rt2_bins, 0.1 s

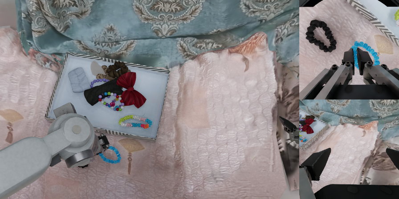R 413 -326 260, 77 22 -59, 28 -96 1, 98. L 436 158 49, 18 -11 -98, 30 -94 16, 9. Camera 120 58 1055, 41 -5 -91, -13 -99 0

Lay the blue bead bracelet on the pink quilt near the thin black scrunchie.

0 128 128 128 128 128 128 0 129 128 123 128 127 128 255
